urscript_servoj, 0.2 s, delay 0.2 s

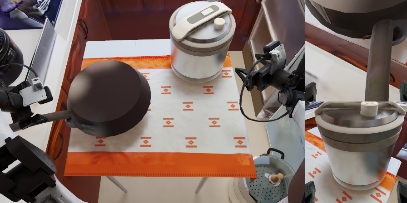R joints -17 98 67 4 -52 -21, 475 -235 235, 76 59 -28, 61 -79 -1, 89. L joints 41 115 114 -83 22 106, 347 443 201, 34 -21 -92, -88 -43 -22, 88. Camera -1 19 852, 49 7 -87, 2 -100 -7
servoj([-0.2923, 1.7020, 1.1620, 0.0752, -0.8999, -0.3642]) # right
rq_move(24) # right
servoj([0.7125, 1.9989, 1.9906, -1.4409, 0.3903, 1.8441]) # left
rq_move(27) # left

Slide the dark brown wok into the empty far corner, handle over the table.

servoj([-0.3085, 1.6160, 1.0997, 0.0487, -0.8615, -0.3513]) # right
rq_move(26) # right
servoj([0.7229, 1.9434, 1.9178, -1.4718, 0.3503, 1.8863]) # left
